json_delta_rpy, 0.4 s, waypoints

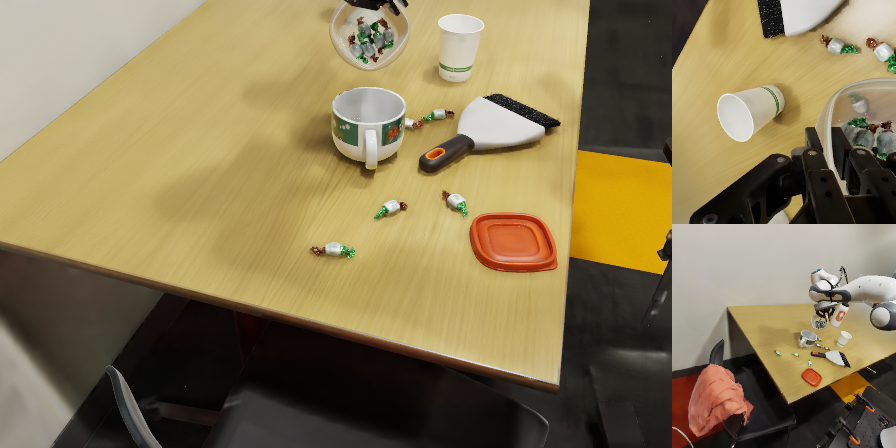R 621 -394 217, -43 -42 -80, 66 46 -59, 14. Camera 637 607 598, 6 -76 -64, -100 -8 0

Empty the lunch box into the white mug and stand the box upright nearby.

{"arm": {"position": {"x": 0.5, "y": 2.7, "z": -1.3}, "rotation": {"roll": 0.3, "pitch": -0.3, "yaw": -0.2}, "grip": 0.00}}
